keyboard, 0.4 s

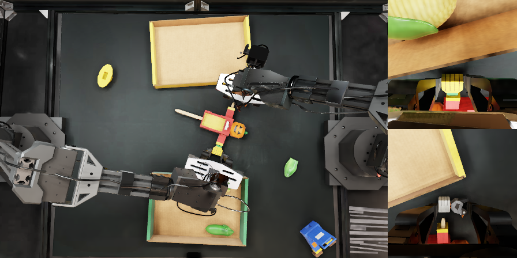R 140 831 156, 7 100 6, 95 -6 -30, 49. L 66 829 -12, 12 92 36, -95 0 32, 28. Camera 847, 0 100 7, 100 0 0

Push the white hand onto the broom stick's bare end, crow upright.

R> a1 f1 s2 x6 L> x10
